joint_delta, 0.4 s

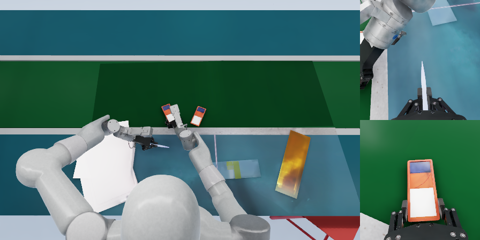R joints 26 -3 -34 -58 16 29 -5, 591 36 21, 72 34 -61, 43 -90 1, 52. L joints -82 44 122 -76 -56 -13 -46, 411 113 100, -6 -74 -67, -100 7 0, 7. Camera 37 -26 1227, 42 1 -91, 3 -100 0

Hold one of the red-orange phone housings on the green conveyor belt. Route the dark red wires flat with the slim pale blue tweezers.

R524511454534554473481459 L500500500500500500500493
